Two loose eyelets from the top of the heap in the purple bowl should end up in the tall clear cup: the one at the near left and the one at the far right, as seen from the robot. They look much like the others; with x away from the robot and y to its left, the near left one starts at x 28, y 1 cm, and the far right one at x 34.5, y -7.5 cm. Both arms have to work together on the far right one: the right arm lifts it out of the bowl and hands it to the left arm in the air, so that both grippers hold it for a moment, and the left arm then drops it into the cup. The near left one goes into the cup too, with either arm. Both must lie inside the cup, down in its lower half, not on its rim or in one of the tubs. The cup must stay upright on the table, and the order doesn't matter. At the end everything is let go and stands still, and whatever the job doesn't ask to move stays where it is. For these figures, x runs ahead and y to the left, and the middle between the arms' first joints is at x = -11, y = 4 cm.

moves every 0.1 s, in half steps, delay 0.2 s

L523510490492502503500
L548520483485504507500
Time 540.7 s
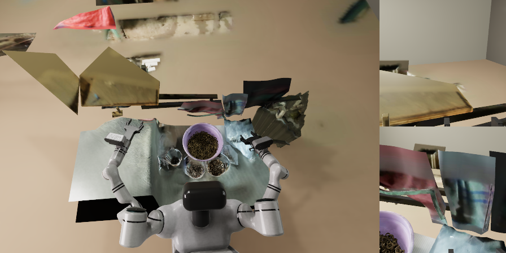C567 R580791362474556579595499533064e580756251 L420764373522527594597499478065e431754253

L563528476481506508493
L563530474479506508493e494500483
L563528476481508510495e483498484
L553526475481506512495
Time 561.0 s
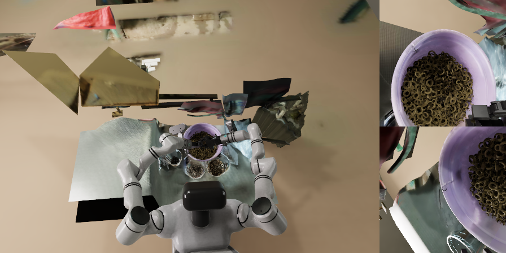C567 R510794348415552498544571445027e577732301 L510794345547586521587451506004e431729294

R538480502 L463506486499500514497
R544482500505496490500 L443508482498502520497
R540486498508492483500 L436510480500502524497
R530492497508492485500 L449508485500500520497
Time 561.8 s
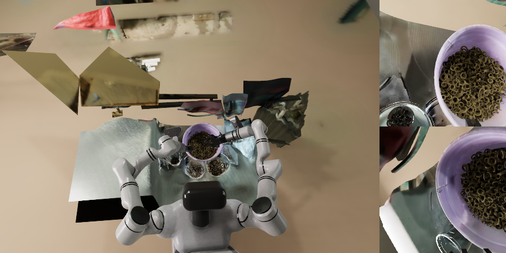C567 R518791347426567495562565456027e582732299 L489799338523596519597476507004e427725294

R494516495513486475500 L443506482500502522497
R492512497512488481500 L449508485500500520497e496502498
R492512497510488481500 L451506483500502518497e498506496
R492516495511488475500 L446510477498502520497
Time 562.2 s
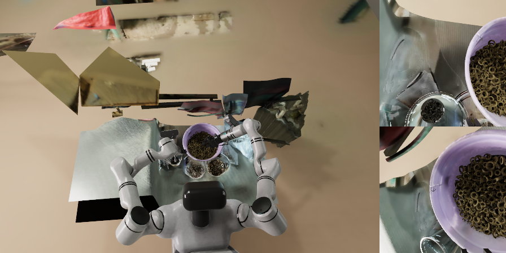C567 R517793346437577494574558466027e579732299 L477800335508598518599491507004e425724294

R490510497510488481500 L452510479498500518497
R492512495512486479500 L479504494499500508497
R494516495515484471500
R487516493515480469500 L504498500
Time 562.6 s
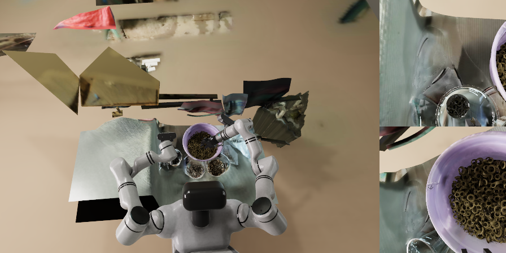C567 R516796345451587496586547477027e576732301 L470802332498598517600500507004e424724294

R486516495515480467500 L506498501
R486514495517480468500 L506498501
R486512495517480470500 L506498501
R488516495515482469500 L506498501
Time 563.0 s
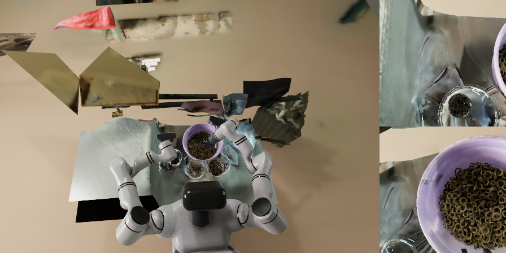C567 R514799343473596501596527494027e569730303 L470802331498599517600500507004e424724294

R486516495515482469500 L506498501
R482538498515482473500 L506498501
R480554504512486477500 L506498501
R484548502508490483500 L504498500
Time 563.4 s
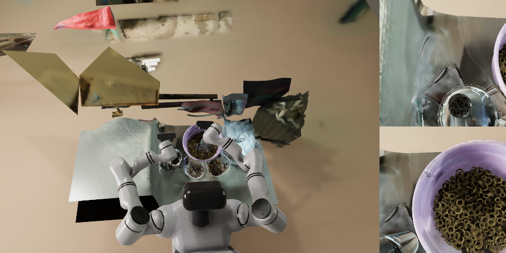C567 R511804342491599508599509506027e560729304 L470802332499599517600500507004e424724294

R485536505505494492500
R491534507
R493530505e490492503
R494524503e489488505
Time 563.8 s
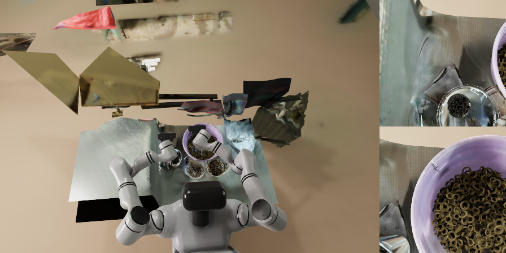C567 R509813343498599511599501510027e553729303 L470802332499599517600500507004e425724294

R495516508
R499514508
R496516504
R496516504
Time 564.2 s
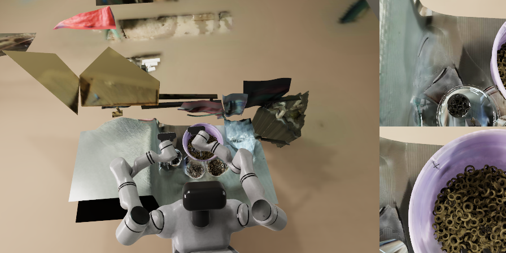C567 R508817344498599511599501510027e551728303 L470802332499599517600500507004e425724294

R496514502500498498500
R496510502
R496506502e497490506
Re501492506
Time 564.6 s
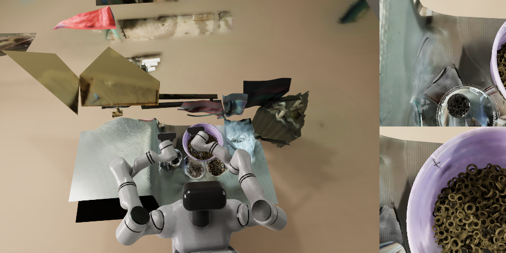C567 R507820344499599511599500511027e549728303 L470802332499599517600500507004e425724294

R502498504
R502498504
R502500504
R502500504
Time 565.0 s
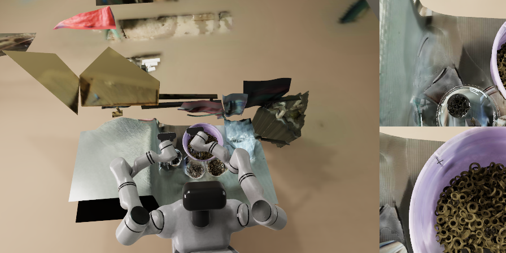C567 R507820344499599511599500511027e549727304 L470802332499599517600500507004e425724294

R502500504
R502500504
hold
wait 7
L500530504
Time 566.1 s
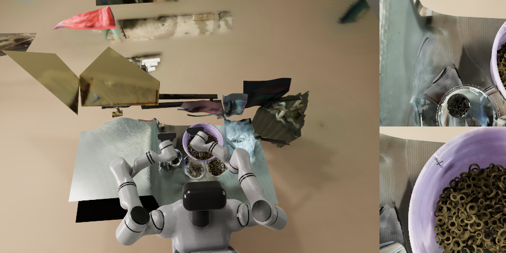C567 R507820344499599511599500511027e549727304 L470802332499598517600500506004e425725293

L499560510
L496554502
L500554502
L499566508
L498554502
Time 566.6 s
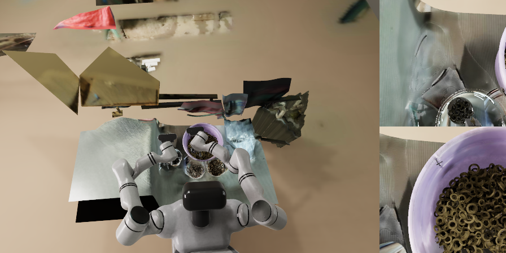C567 R507820344499599511599500511027e549727304 L470814334499598518600500506004e427729292

L500528498
Re503488508 L500516500
R498522500e494492503 L498510498500500500518
R496540502 L498506498500500500518
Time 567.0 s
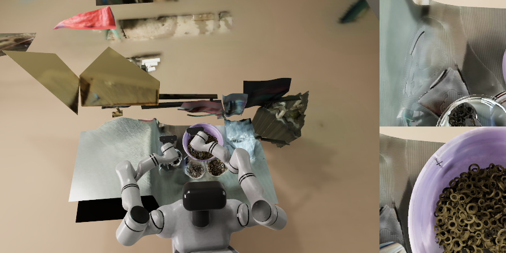C567 R508820344499599511599499511027e548727303 L470819335499598517600500506004e428731291

R494538497 L498504496500498502514
R490526495 L496504498
R490516497 L499476492
R492510495 L499448490
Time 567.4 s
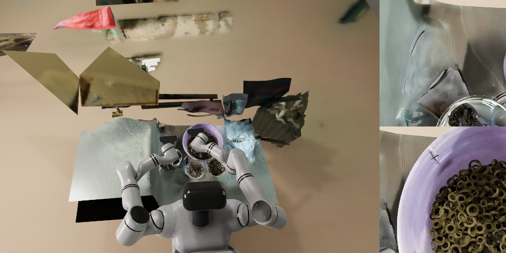C567 R508827345499599511599499511027e545727302 L470819334499598517600500507021e428730291

R494506495500500500495 L495434491
R494504497500500500495 L491432491
R494502497 L493430489e489484507
R494502495500500502493 L483432490e484484502
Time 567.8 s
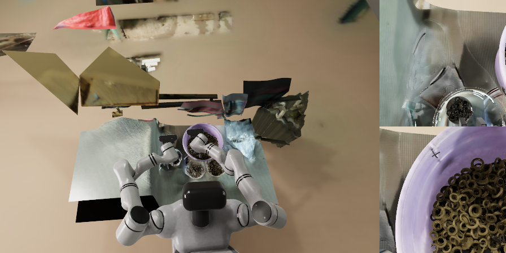C567 R508828345500599512599499511024e543727302 L471805332499598518600500507021e425727292

R494502495500500502494 L473436487
R496502496 L467438491
R496502496498500500482 L450452493
R496502496498500500482e496490504 L434466493
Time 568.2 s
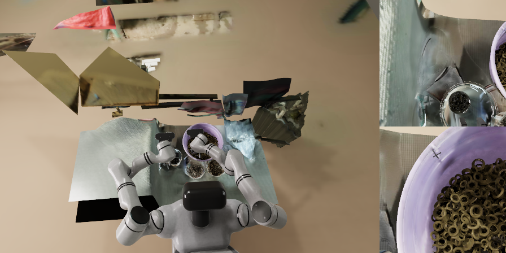C567 R508829345499599512599499511017e543727302 L467792330499598518600500506021e420722292

R496502496500500500486e501492506 L424476492
R496500496500500502486 L424482492
R496500496498500502486 L422488492
R496502496 L426492495
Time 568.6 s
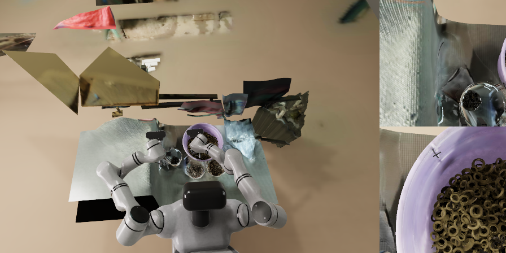C567 R508829345499599512599499512015e543726302 L453787328499598518600500506021e411718288

R496502496 L450496495
R496500496 L460496496e480502476
R496500496 L464496496e480502476
R496500496 L460498494
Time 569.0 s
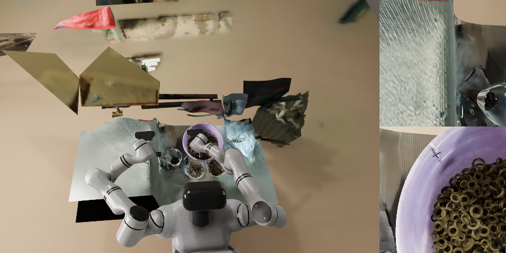C567 R508829345499599512599500511015e543726302 L445785328499598518600500506021e405717283

R496500496 L466498495
R496502496 L472498497
R496502496 L478500496
R496502496 L480500496
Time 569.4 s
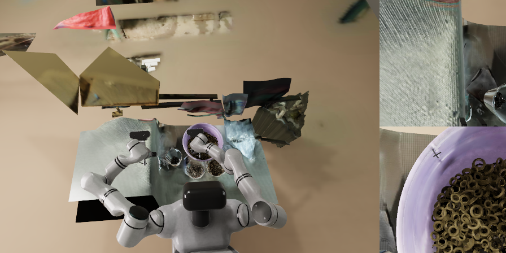C567 R507829345499599512599500511015e543726302 L438784328499598518600500506021e401716279

R496500496 L482500496
R496500496 L482500498
R496500496 L482500498
R496500496 L486500497
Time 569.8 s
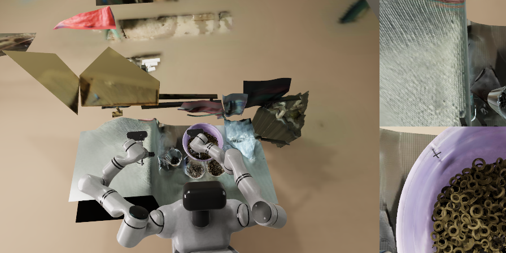C567 R507829345499599512599500511015e543726302 L435784327499598518600500506021e400715278

R498502496 L492500497
R498502496 L496502498
R498500496 L496502498
R498500496 L496502498
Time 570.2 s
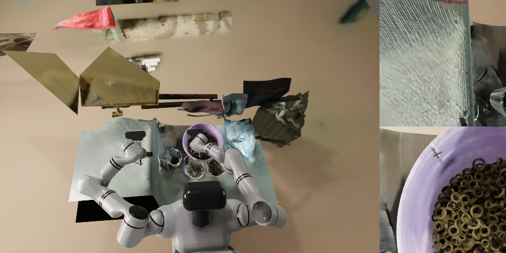C567 R507829345499599512599500511015e543726302 L435784327499598518600500507021e399715277

R498502496 L496502498
R498502496 L496502498
R498500496
R498500496
R498502496
R498502496
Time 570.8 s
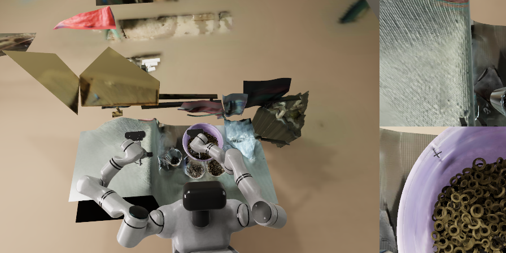C567 R507829345499599511599500511015e543725303 L434784327498598518600500507021e399715277

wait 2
R498488498
R498474498
R500436500
R504406498
R500392502502494500490
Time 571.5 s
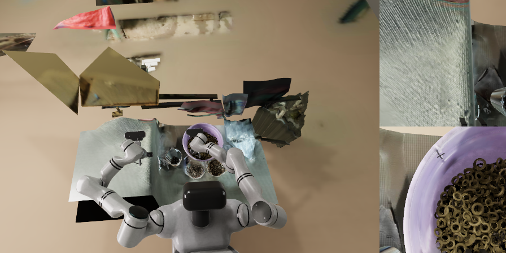C567 R506823344499599510599500511015e547723305 L434784327498598518600500507021e399715277

R494392499504492500490
R467424491506480503490
R447456485508466503490
R459480484504478502490
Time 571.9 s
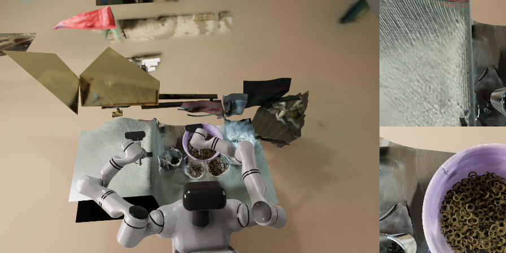C567 R502802343496599514598501522015e553716310 L434784327498598518600500507021e399715277

R458496482506476503490
R444504478508466505490
R427504471507460507490
R430504475510462505490
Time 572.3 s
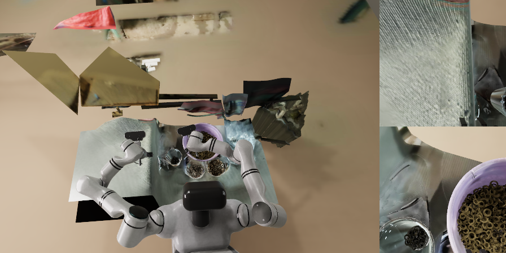C567 R494801339492598516592501539015e550715310 L434784327498598518600500507021e399715277

R457502484506478503490
R463500484504480502490
R459502486506476503490
R456502481506476503490
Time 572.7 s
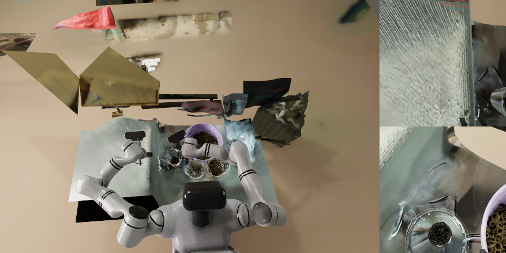C567 R484802336486597519582501557015e546716308 L434784327498598518600500507021e399715277

R477502490502488502490
R480500494502490502490
R479502494502488500490e488486501
R475502489502488502490e486484501
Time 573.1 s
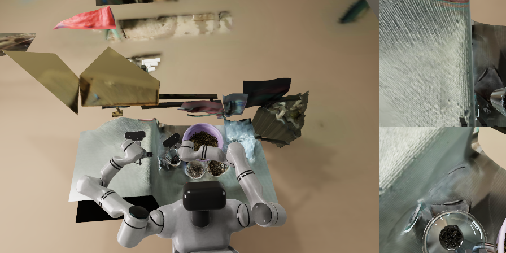C567 R478802334482596519575501566015e543716308 L434784327498598518600500507021e399715277

R479498492502490502490
R484498494502492500490
R485500492502492500490
R483500490502490502490
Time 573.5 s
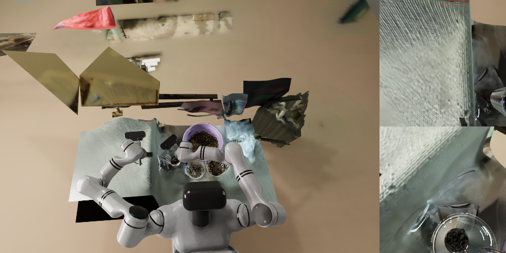C567 R474802333480596519569500572015e542714307 L434784327498598518600500507021e399715277

R485500492502492502490
R490500495
R496500496
hold
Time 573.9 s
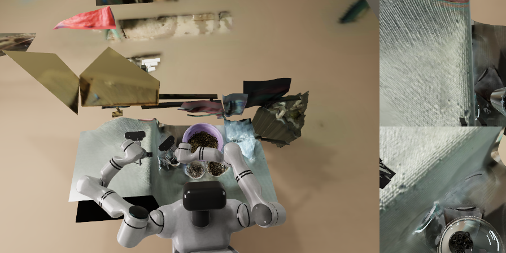C567 R472802332478596519566500575015e541714307 L434784327498598518600500507021e399715277

Re498490502
R493528505
R485554513
R490548503
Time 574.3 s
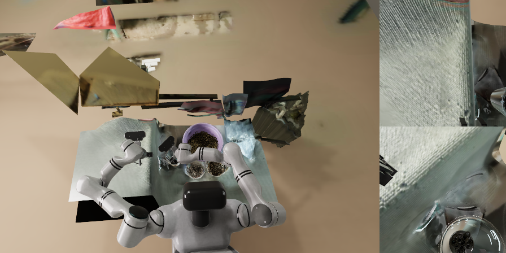C567 R471806334478595520566500575015e539715306 L434784327498598518600500507021e399715277

R488548499
R485562507
R488546499
R487522489
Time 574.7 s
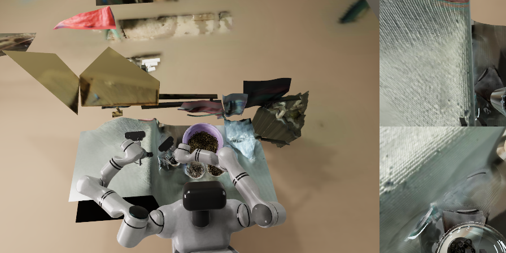C567 R470816337478595520566499575015e535719302 L434784327498598518600500507021e399715277

R490512497
R494506497500500500514
R494500495500500500511
R496500498500498500508
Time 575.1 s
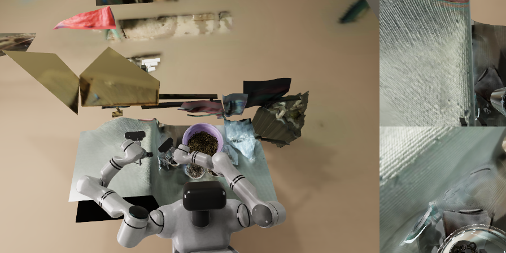C567 R469820336478596520566500575017e530721299 L434784327498598518600500507021e399715277

R496500498
R496500498
R498500496
R498498498
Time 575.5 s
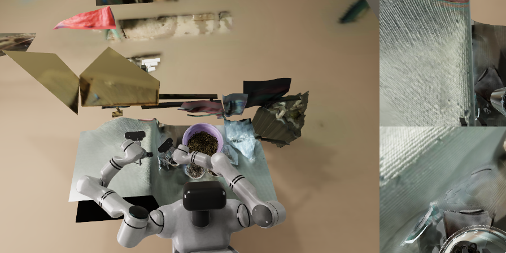C567 R468820336478596520566499575025e530720298 L434784327498598518600500507021e399715277

hold
R505476494
R509452489
R519428492
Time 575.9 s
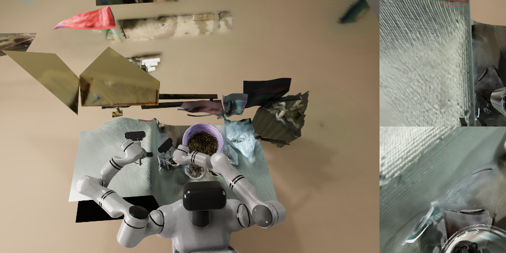C567 R468818334478596519566500575025e532718301 L434784327498598518600500507021e399715277

R525412492
R525404492
R525402492
R514442497
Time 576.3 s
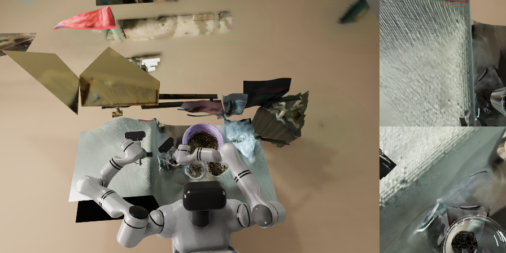C567 R473799330478596519566500575025e540709308 L434784327498598518600500507021e399715277

R506482505
hold
hold
hold
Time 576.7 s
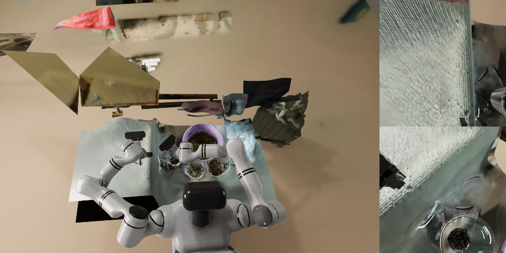C567 R474794330478596519566500575025e544704311 L434784327498598518600500507021e399715277

R514496485
R524494476
R521496486
R519496492
R517496488
R517496488
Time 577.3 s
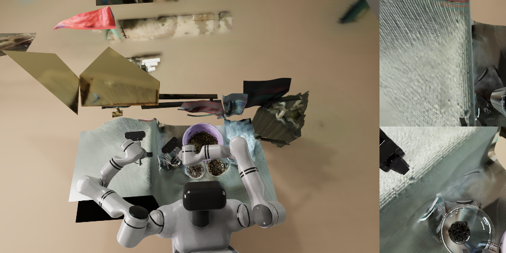C567 R478794326478596519565500576025e547704312 L434784327498598518600500507021e399715277

R515496491
R513496493
R513498493
R513498493
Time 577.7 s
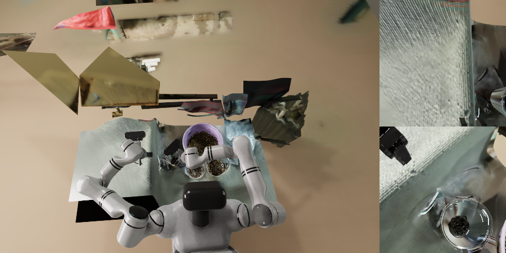C567 R481793324478596519565500576025e550703313 L434784327498598518600500507021e399715277

R513498491
R509498495
hold
hold
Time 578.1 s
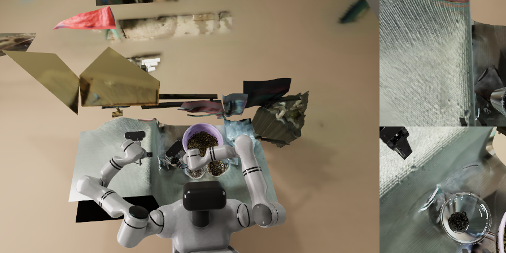C567 R483793322478596519565500576025e551703313 L434784327498598518600500507021e399715277

hold
hold
hold
hold
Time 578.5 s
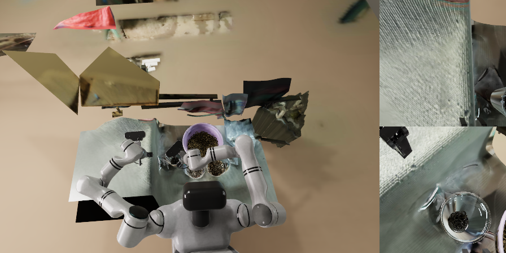C567 R483792322478596519565500576025e552703313 L434784327498598518600500507021e399715277

hold
hold
hold
hold
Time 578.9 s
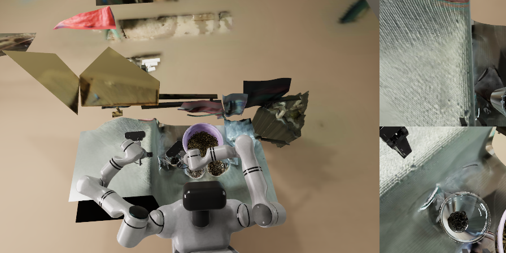C567 R483792322478596519565500576025e552703313 L434784327498598518600500507021e399715277

hold
hold
hold
hold
